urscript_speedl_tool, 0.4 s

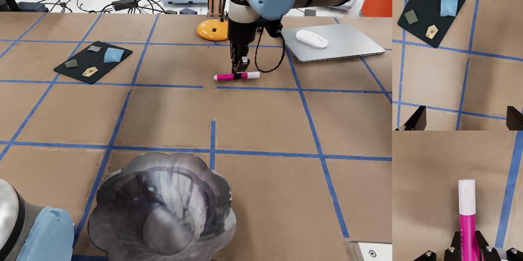R 116 462 656, 0 100 0, 12 0 -99, 18. L -212 154 584, -2 100 -3, 100 3 8, 88. Camera 481, -1 73 68, 100 1 0

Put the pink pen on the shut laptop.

speedl(in_tool([0.072, -0.031, -0.136, 0.00, 0.00, 0.17]), a=5) # right
rq_move(255) # right
speedl(in_tool([0.000, 0.000, 0.000, 0.00, 0.00, 0.00]), a=5) # left
rq_move(0) # left
